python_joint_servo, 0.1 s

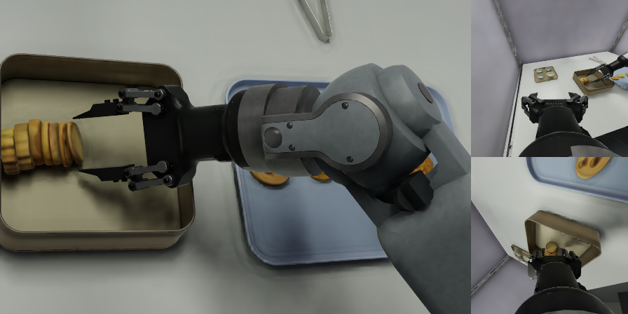R joints -52 71 -7 98 145 14 61, 440 65 36, 25 63 -74, -91 -12 -40, 49. L joints 129 -72 -75 -135 -27 30 30, 299 362 173, 79 -17 -59, -23 -97 -3, 102. Camera 152 197 702, 35 -37 -86, -14 -93 34
right.servo_j([-0.914, 1.243, -0.129, 1.702, 2.533, 0.240, 1.060])
right.gripper.move(0.049)
left.servo_j([2.253, -1.264, -1.311, -2.358, -0.474, 0.525, 0.521])
left.gripper.move(0.102)

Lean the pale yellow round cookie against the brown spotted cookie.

right.servo_j([-0.891, 1.184, -0.074, 1.820, 2.574, 0.297, 1.157])
right.gripper.move(0.047)
